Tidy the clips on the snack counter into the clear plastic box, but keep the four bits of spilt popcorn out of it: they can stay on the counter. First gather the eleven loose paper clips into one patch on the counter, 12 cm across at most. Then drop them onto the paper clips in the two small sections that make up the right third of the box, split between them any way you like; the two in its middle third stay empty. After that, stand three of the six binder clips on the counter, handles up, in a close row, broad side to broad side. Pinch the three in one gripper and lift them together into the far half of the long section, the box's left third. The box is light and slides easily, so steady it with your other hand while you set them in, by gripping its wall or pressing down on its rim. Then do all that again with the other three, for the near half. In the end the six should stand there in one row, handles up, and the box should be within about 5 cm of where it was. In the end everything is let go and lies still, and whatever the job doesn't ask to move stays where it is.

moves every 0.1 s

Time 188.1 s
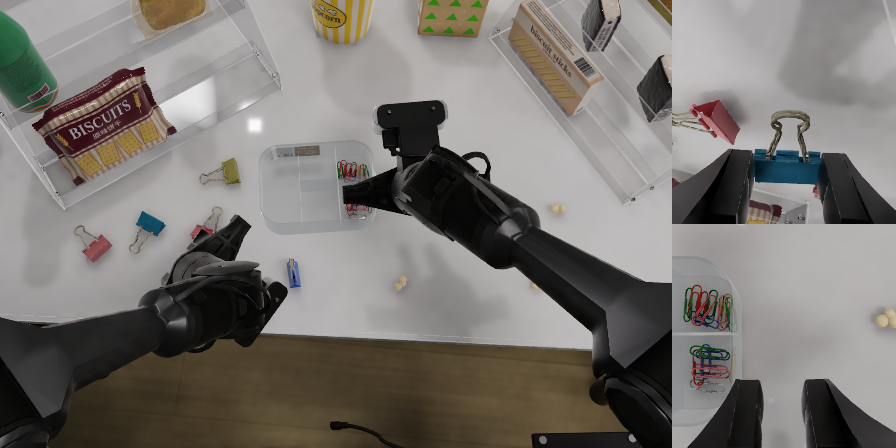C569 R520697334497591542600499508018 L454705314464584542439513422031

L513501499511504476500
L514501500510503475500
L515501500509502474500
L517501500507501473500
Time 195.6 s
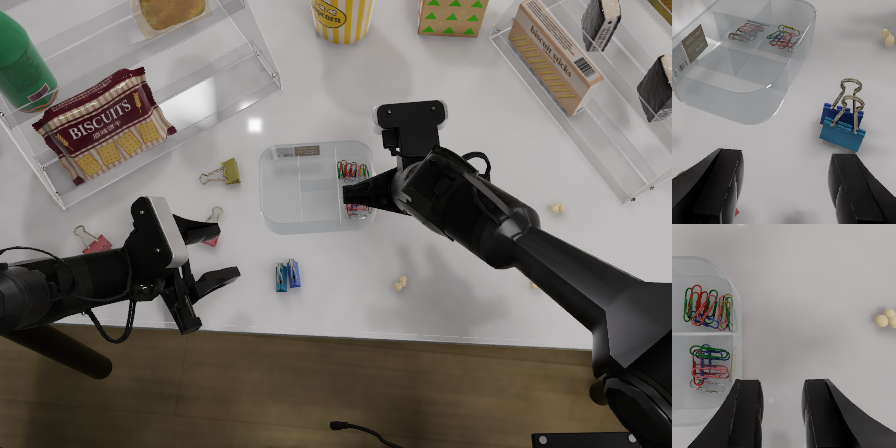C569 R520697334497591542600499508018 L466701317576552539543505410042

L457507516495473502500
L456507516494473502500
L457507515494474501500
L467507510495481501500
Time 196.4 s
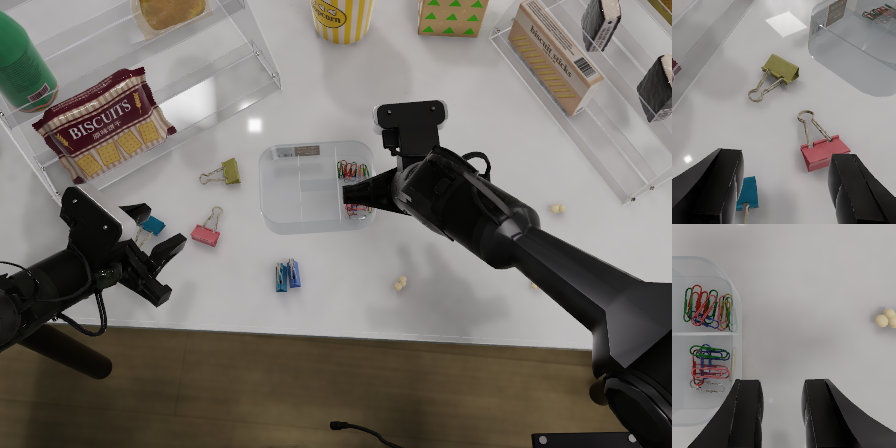C569 R520697334497591542600499508018 L447701326554555563575502434042

L483507504496490501500
L485507503496491501500
L486507502496491500500
L485506502496490500500
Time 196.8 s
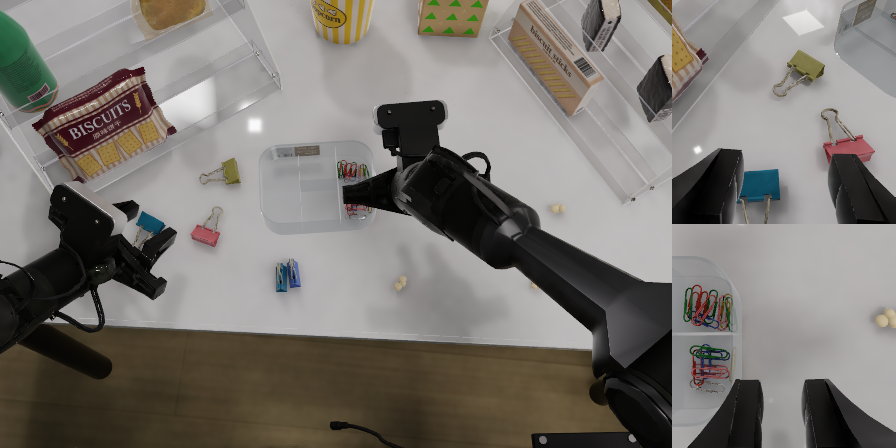C569 R520697334497591542600499508018 L444701327550556567580501440042

L485506502495490500500
L485506502495490501500
L486507502496491501500
L489506501496493501500
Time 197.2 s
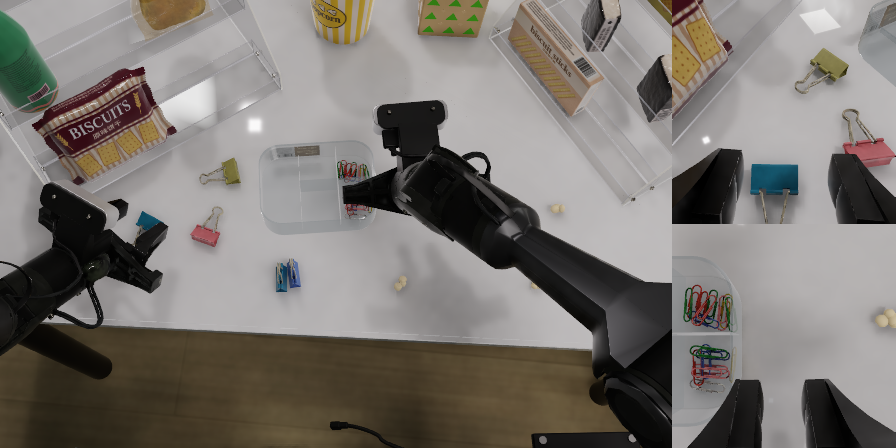C569 R520697334497591542600499508018 L441702328544557569585499447042

L492506500497496501500
L494506499497497501500
L494506499497498501500
L495506499497498501500
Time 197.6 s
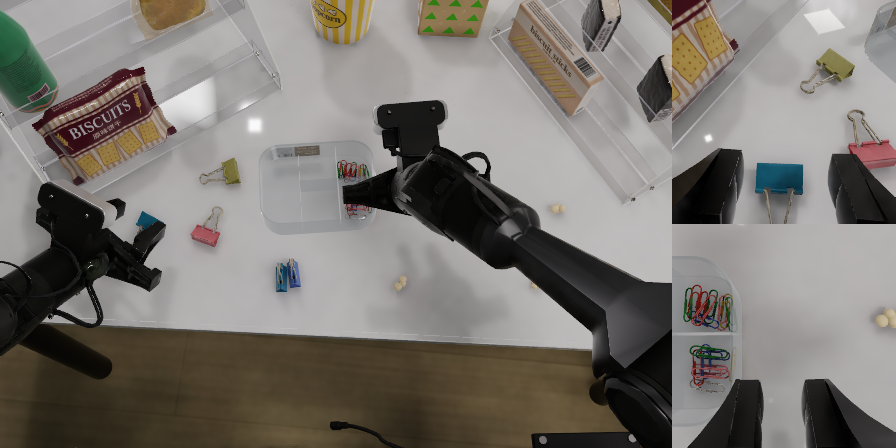C569 R520697334497591542600499508018 L440702329543557570585499448042

L495506499497498501500
L496505499
L497504499
L498503500
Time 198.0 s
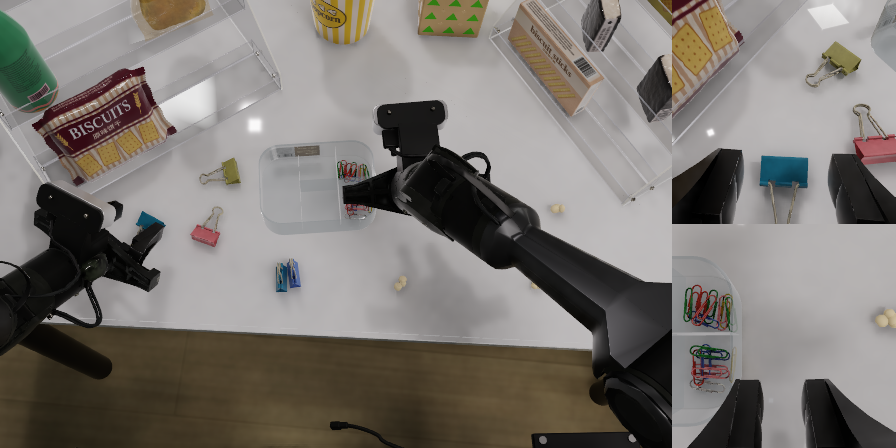C569 R520697334497591542600499508018 L439703328541559569586499449042

L499502500
hold
hold
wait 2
L502507505
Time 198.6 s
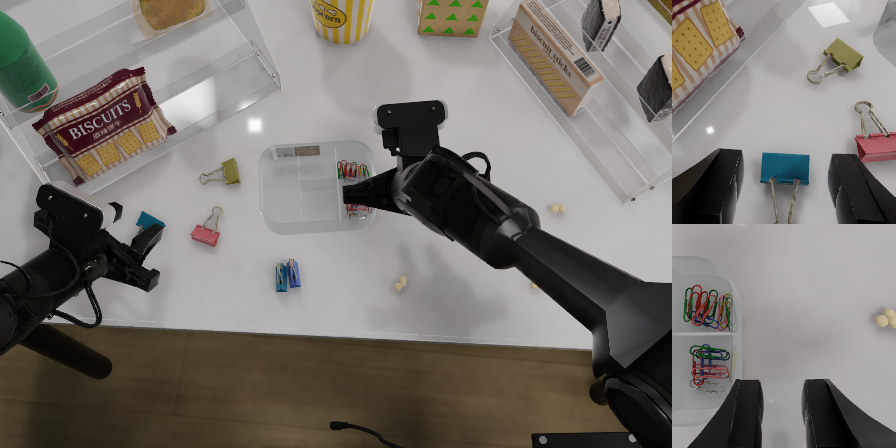C569 R520697334497591542600499508018 L439703328541559569586499450042

L505513509
L504517510
L506515510504501501500
L506511508505502500500
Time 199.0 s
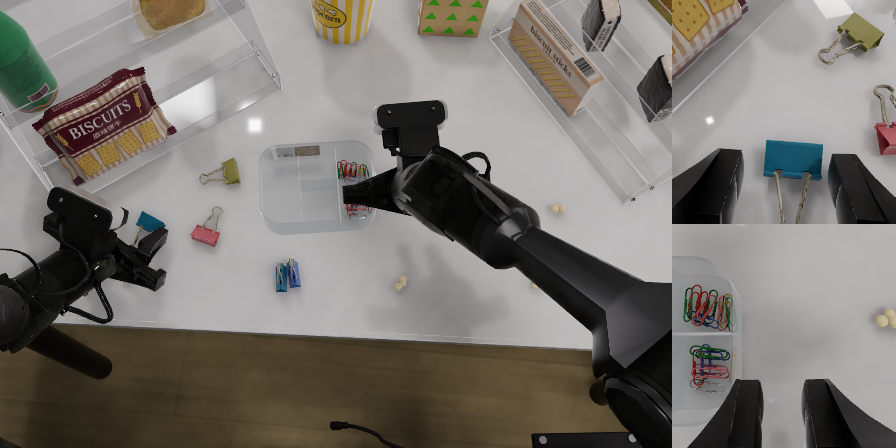C569 R520697334497591542600499508018 L439711330540562568587497451042

L506507506505502500500
L505501504504502500495
L505499501503502500495
L505499500502502501495
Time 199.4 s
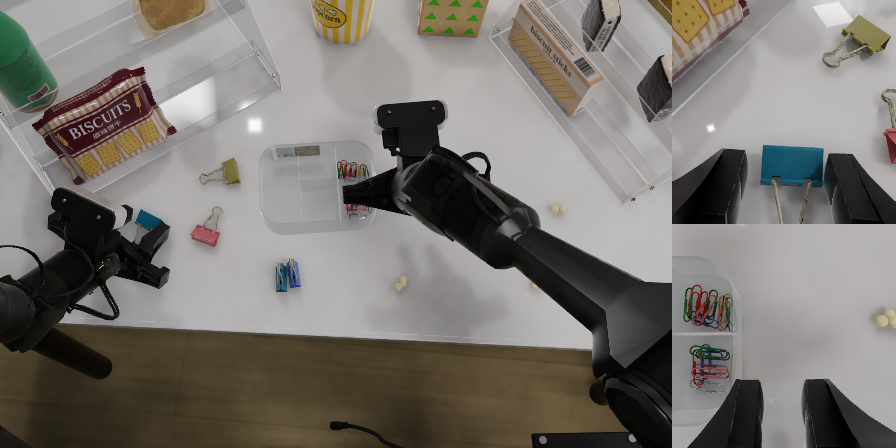C569 R520697334497591542600499508018 L439712331540559570587498452038

L504499499501502501495
L504499499501502501495
L504499498501502501495
L504499498501502501495
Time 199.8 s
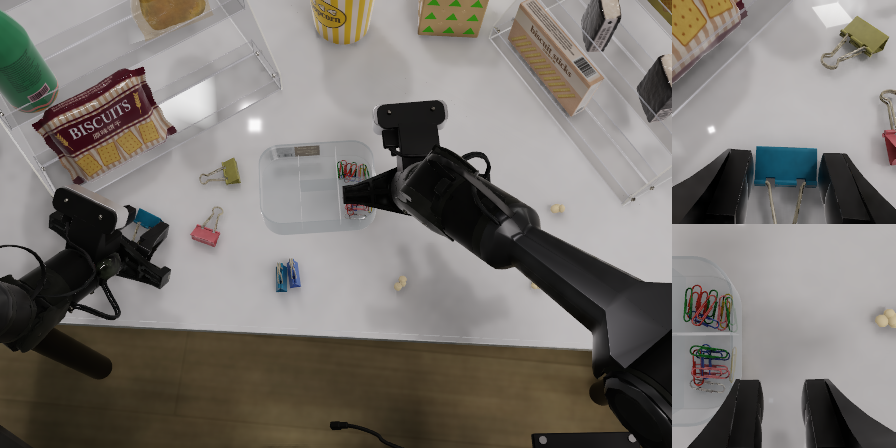C569 R520697334497591542600499508018 L440712331540559570587499451032

L503500498501502500495
L502500499500501500495
L502500499500501500495
L502500499500501500508
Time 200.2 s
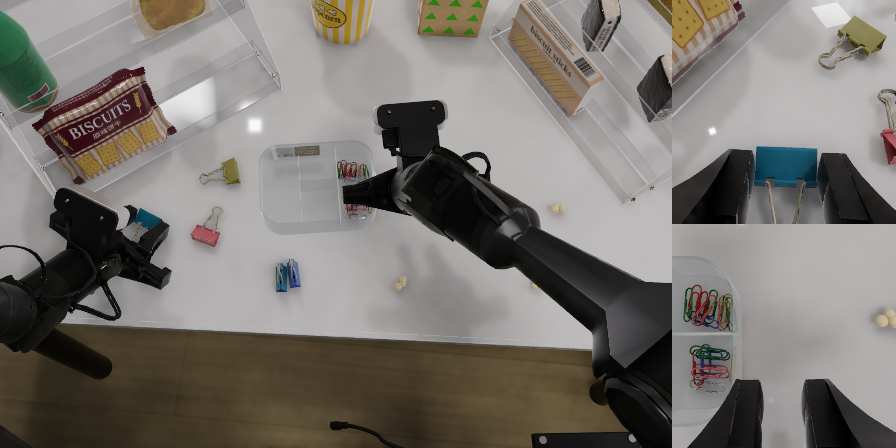C569 R520697334497591542600499508018 L440712331540559570587500450031

L502489499
L501478499
L500481500
L499488501
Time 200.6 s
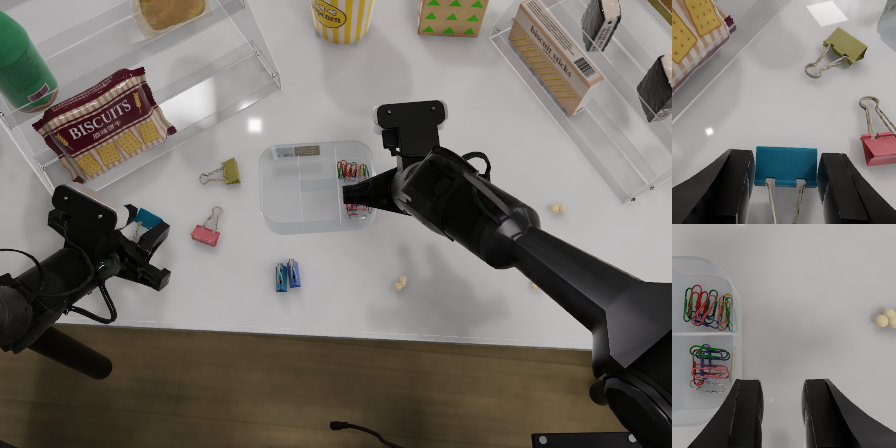C569 R520697334497591542600499508018 L441708330542559569586499448031

L497494504
L496495505
L496495505
L496495505
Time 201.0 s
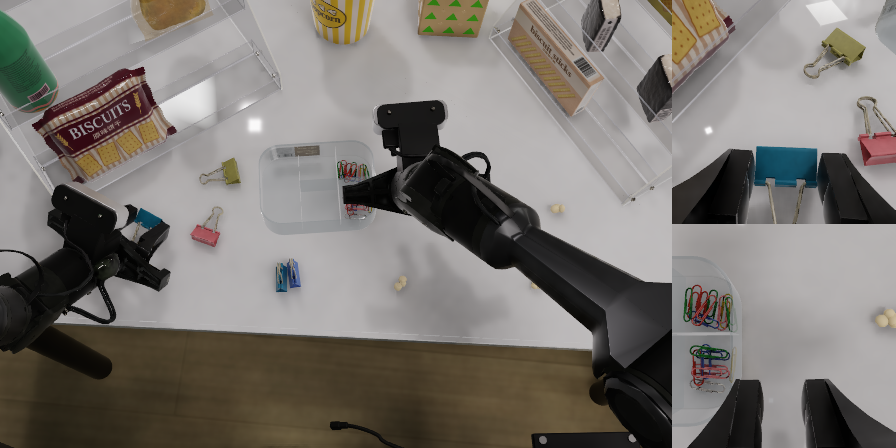C569 R520697334497591542600499508018 L441707330542559569586499449031

L497496505
L497497504
L498498502
L499499501
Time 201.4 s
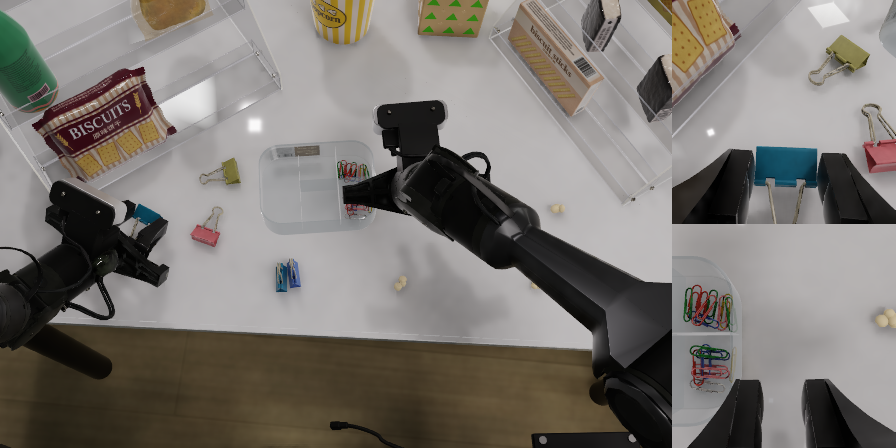C569 R520697334497591542600499508018 L440707331541559569586500449031

hold
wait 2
L505497497499499500500
L511495494499498500500
L514495491495491498500
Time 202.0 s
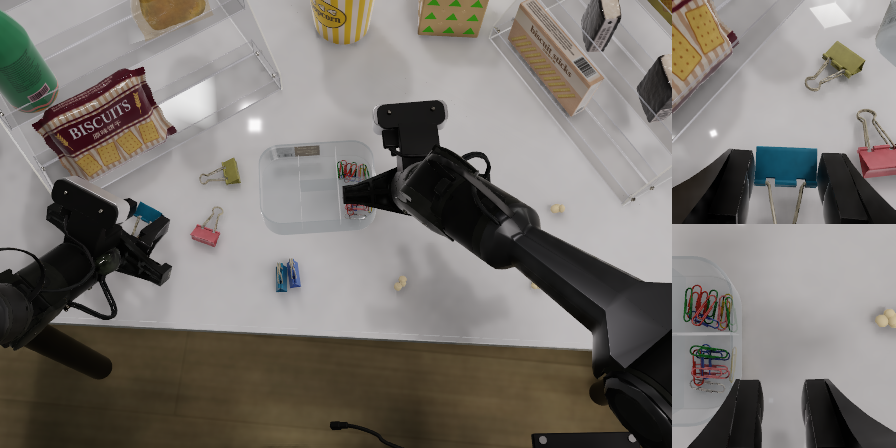C569 R520697334497591542600499508018 L441705331541559570586501449031

L515498489491485495500
L514501488487480492500
L514502488486479491500
L515503487485479489500
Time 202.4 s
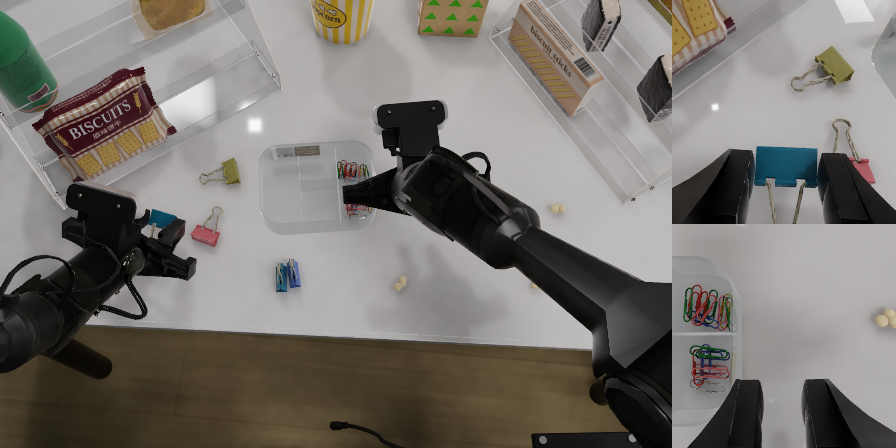C569 R520697334497591542600499508018 L447704327530565570594491468031

L516503486485480489500
L516502488486481488500
L516501490486482487500
L515500490486483487500
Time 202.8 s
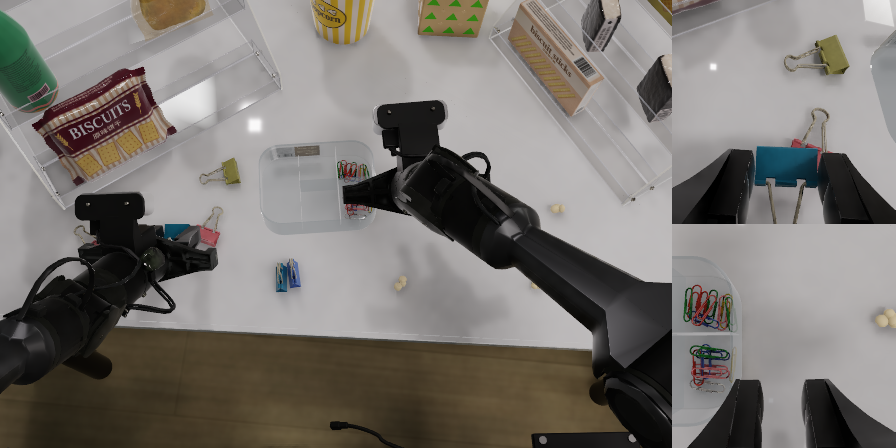C569 R520697334497591542600499508018 L452703324524572565597475491031

L515501490486483487500
L514501490486484488500
L514501490485484488500
L514501491485485488500
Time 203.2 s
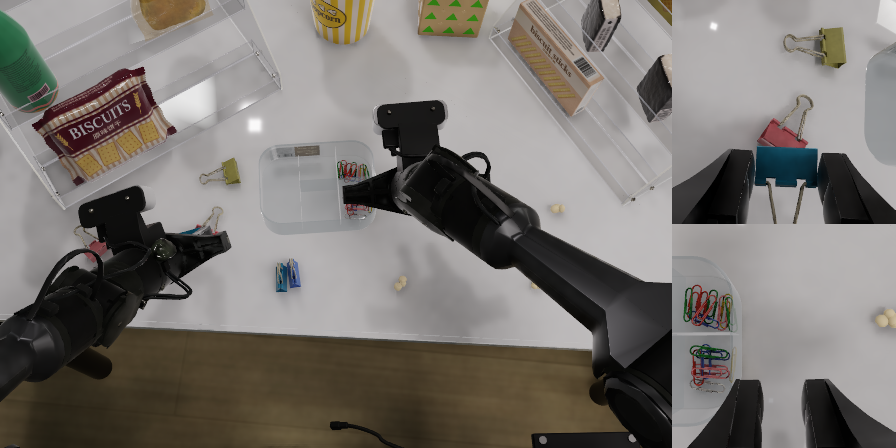C569 R520697334497591542600499508018 L456703321523578559592463514031

L513502490485485487500
L513502490485485487500
L513503490484486488500
L513503490484487488500
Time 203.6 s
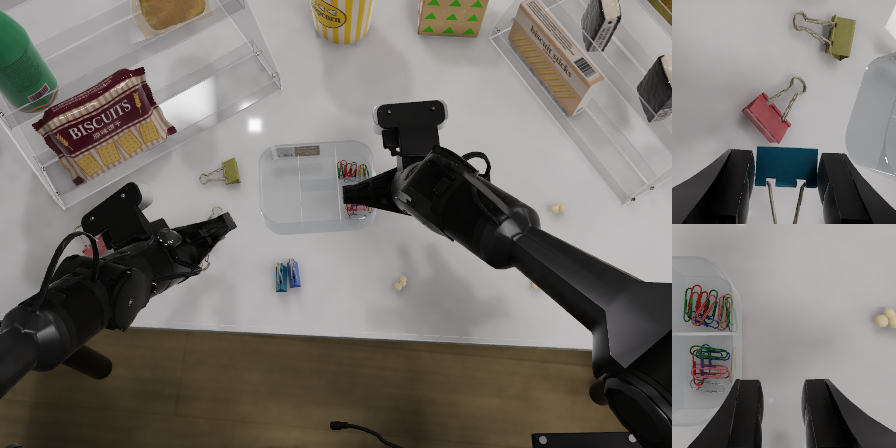C569 R520697334497591542600499508018 L459702320524582553582454534031

L512503489483487488500
L512505488482487488500
L511506488482487488500
L509507489481486488500
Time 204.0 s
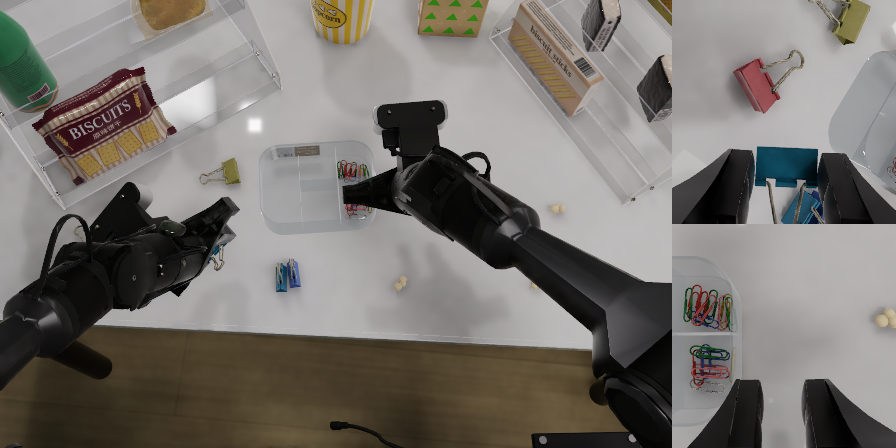C569 R520697334497591542600499508018 L464701318529585543567450555031

L509507488481486488500
L509507488480486488500
L509507487480486488500
L509507487479487487500
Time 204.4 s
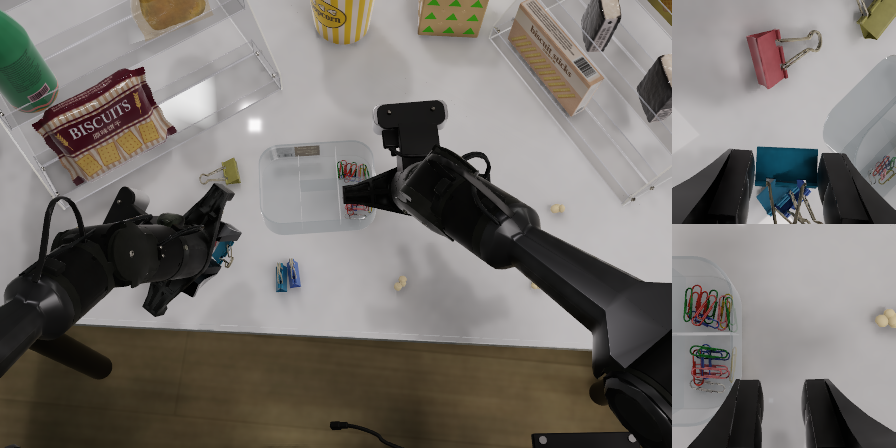C569 R520697334497591542600499508018 L466701317533588535549452573031

L510506486479487487500
L511506485479487487500
L511506484478487486500
L510506484478488486500
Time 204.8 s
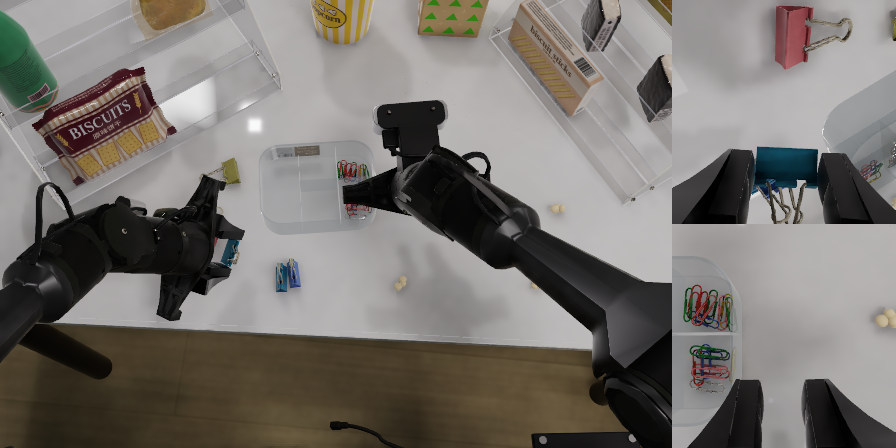C569 R520697334497591542600499508018 L468701316540588527530460586031

L511505484478488485500
L512504484477488485500
L512504483477488484500
L512503482476489483500
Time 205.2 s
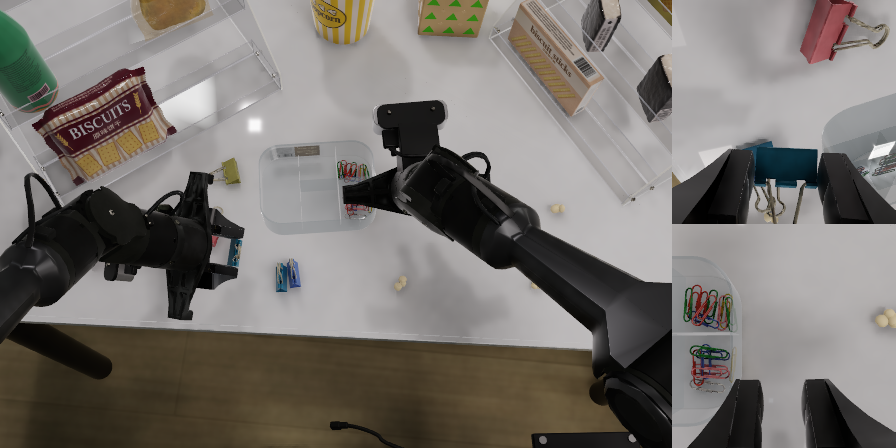C569 R520697334497591542600499508018 L469701316547586520511472595031

L512502482476489483500
L513501482476489482500
L514500482476489482500
L514499482481494485500
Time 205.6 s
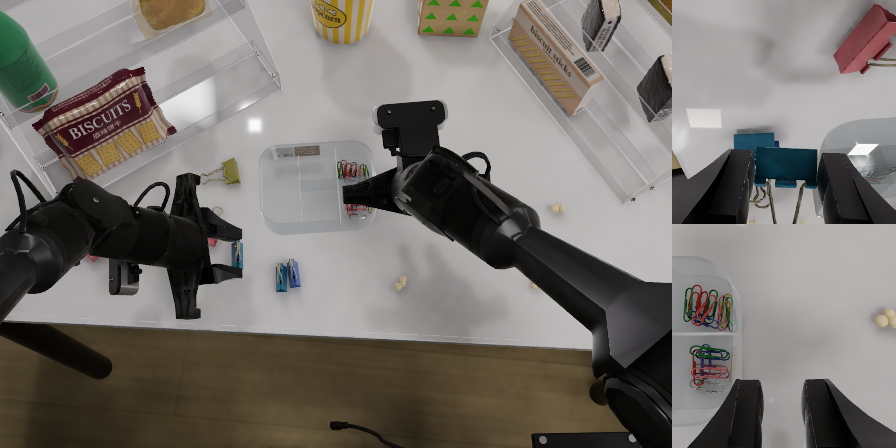C569 R520697334497591542600499508018 L470702315554583514493487599031

L513498482486498489500
L512498482489502491500
L512498482490503492500
L512498482490503493500
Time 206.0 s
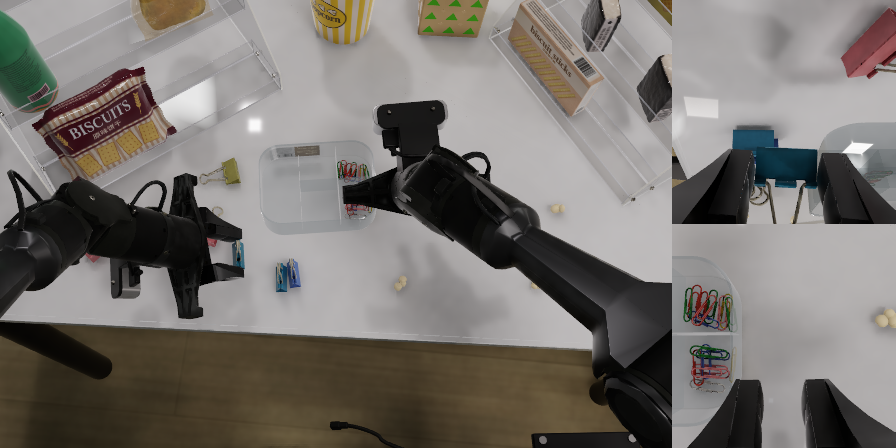C569 R520697334497591542600499508018 L470702315556582513490491599031

L512498482491503493500
L515505484492503493500
L515512487494503495500
L513514489495503497500
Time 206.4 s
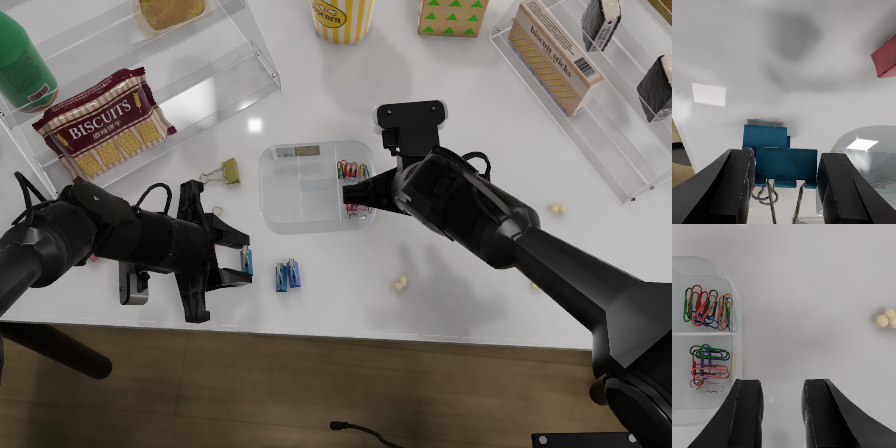C569 R520697334497591542600499508018 L473704313559580509489497599031

L512514490497503498500
L510513492498503498500
L509512492498503498500
L509510491498503499500
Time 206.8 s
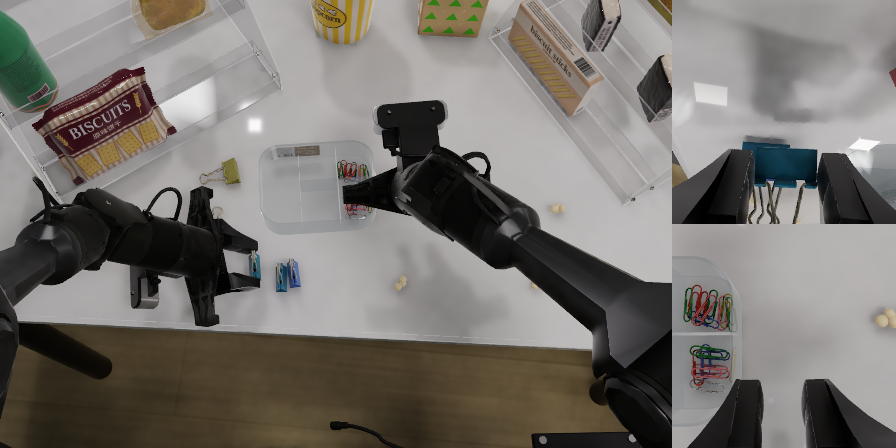C569 R520697334497591542600499508018 L475708314560580509489497599031

L508506491498503499500
L508506490498504499500
L508507490498504498500
L508508490498504498500
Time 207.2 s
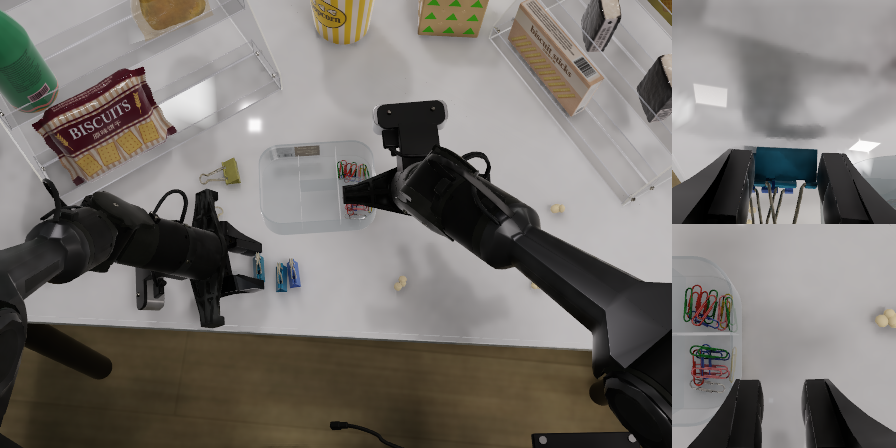C569 R520697334497591542600499508018 L476711314560580509489497599031

L508505491498503498500
L507502490498503499500
L506500490499504499500
L505500489498504498500
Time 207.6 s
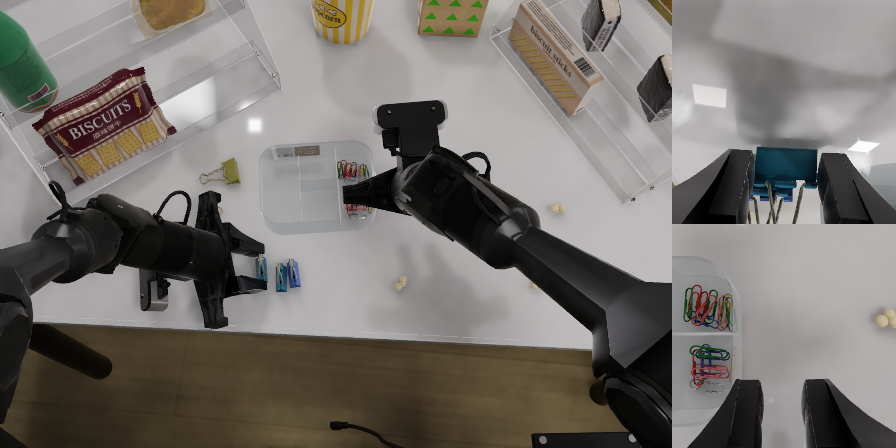C569 R520697334497591542600499508018 L476712314559580509489497599031

L505500490498504498500
L505500490498504498500
L505500490498503498500
L504500491498503498500
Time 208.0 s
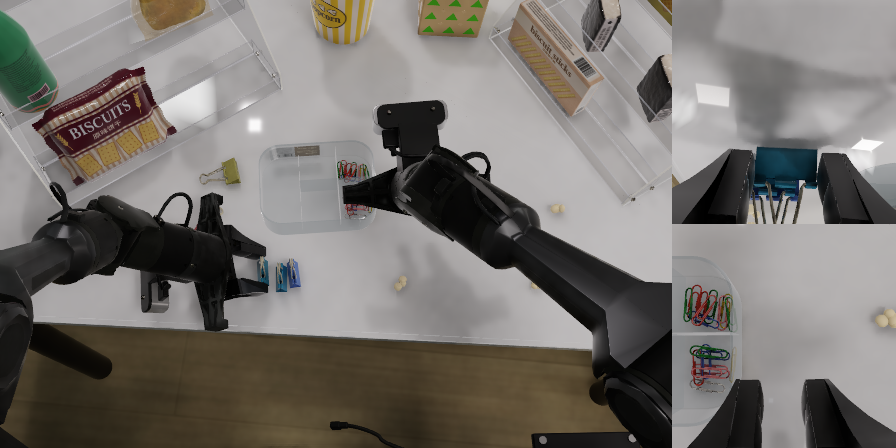C569 R520697334497591542600499508018 L477712313560580508491498600031

L503499494
L502499496
hold
hold
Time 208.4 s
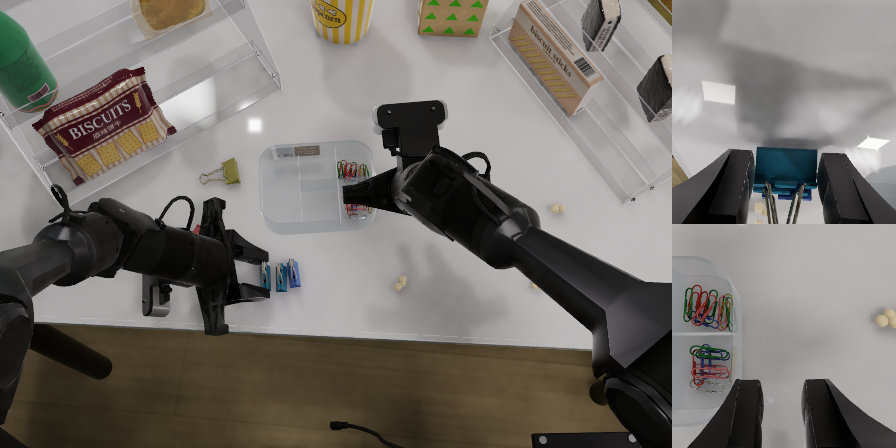C569 R520697334497591542600499508018 L477712311561579506492499600031

hold
hold
L499500501500500500514
L499500501500500501511
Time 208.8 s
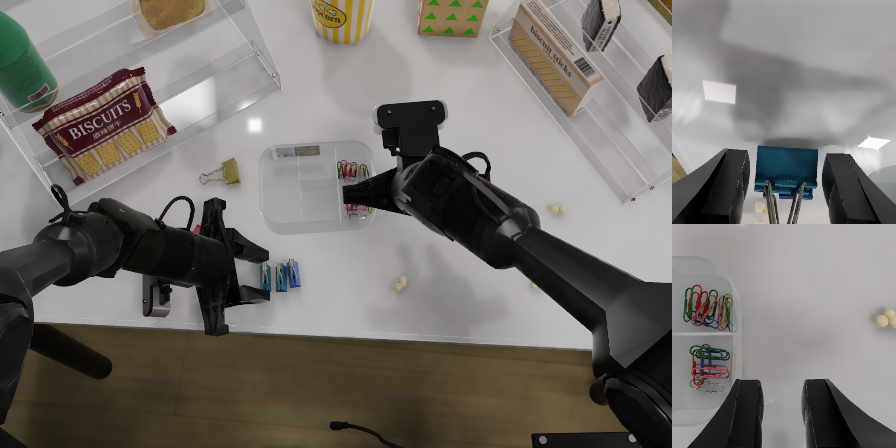C569 R520697334497591542600499508018 L477712311561579506492499600039

L499500501500500501506
hold
hold
L500499502
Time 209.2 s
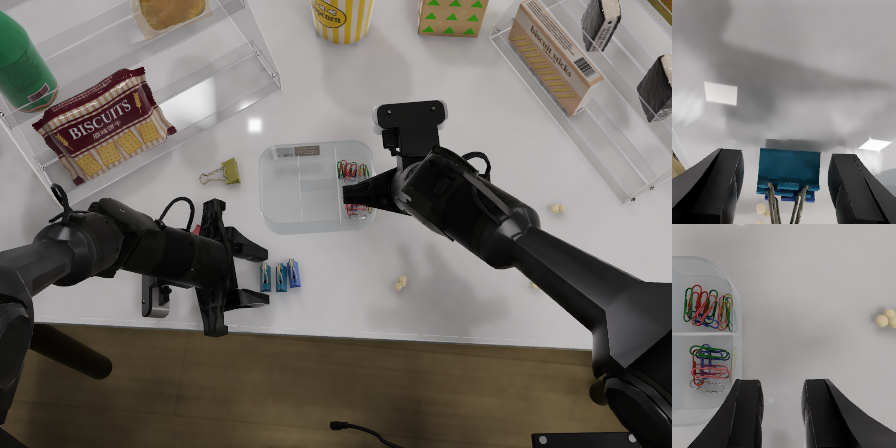C569 R520697334497591542600499508018 L477712311561579505492500600042

L497490502504498499500
L494480501507497499500
L489467500513497499500
L486458499516497499500
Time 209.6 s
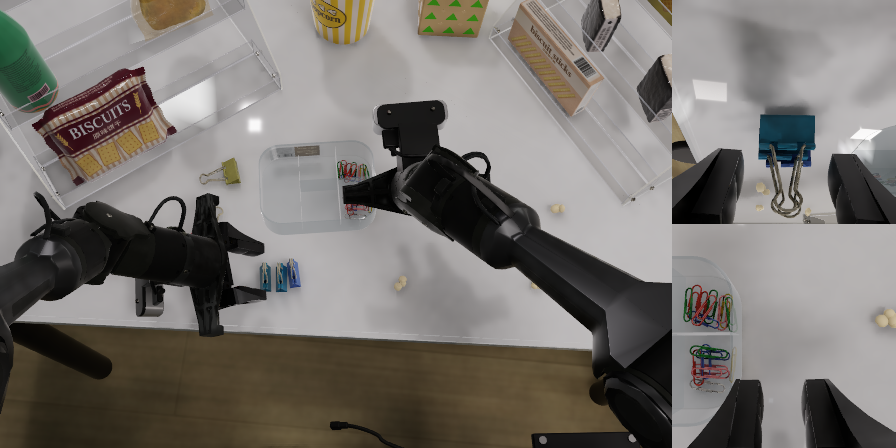C569 R520697334497591542600499508018 L477706311562578511491493599042

L486464499516503504500
L489472499515509509500
L491479500513513512500
L493479502514515514500
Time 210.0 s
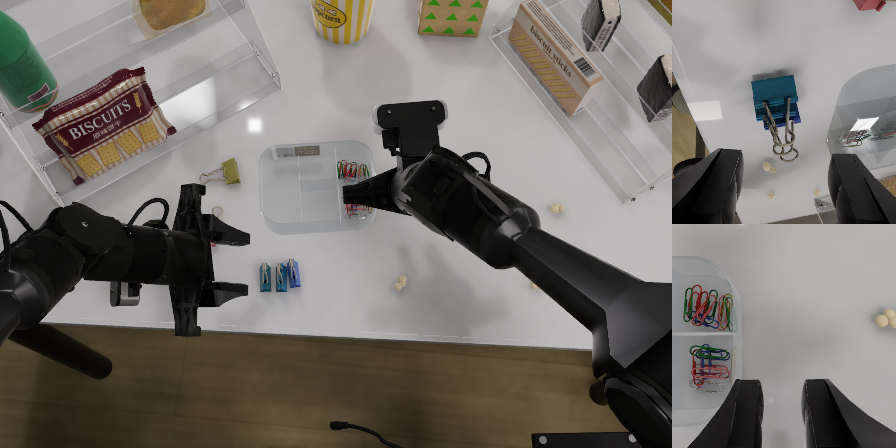C569 R520697334497591542600499508018 L473695310558579519503474597042

L495479503514515514500
L496479504515514515500
L498480504516514515500
L499480504516514515500
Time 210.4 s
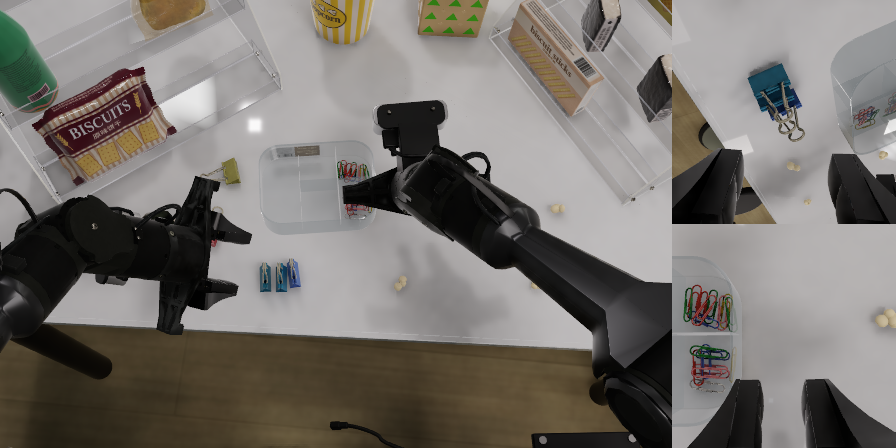C569 R520697334497591542600499508018 L472689308549585519527464589042

L501486501515515515500
L502491498514515515500
L503498497512516515500
L504502498511516515500
